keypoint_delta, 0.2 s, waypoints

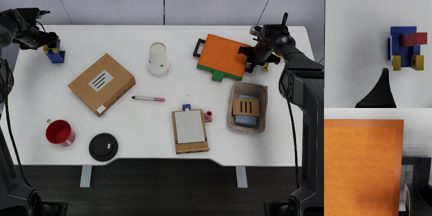R 339 828 532, 5 98 17, 94 1 -34, 11. L -424 737 555, -1 93 36, 100 0 4, 65. Camera 857, -1 92 39, 100 1 0

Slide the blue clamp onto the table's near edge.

R503515499510500495489500502 L500500500505500500496500500
